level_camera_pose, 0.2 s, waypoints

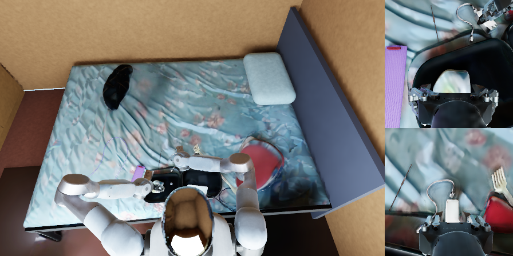R -95 1455 645, -8 94 33, 97 0 22, 46. L -252 1448 487, 10 94 33, 96 0 -29, 100. Camera 1471, -1 84 54, 100 1 0
R476864411492594533597500522046 L437862372510594533596500471100

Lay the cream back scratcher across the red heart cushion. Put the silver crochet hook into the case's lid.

R477860411492594533597500523047 L437858372510594533596500471101
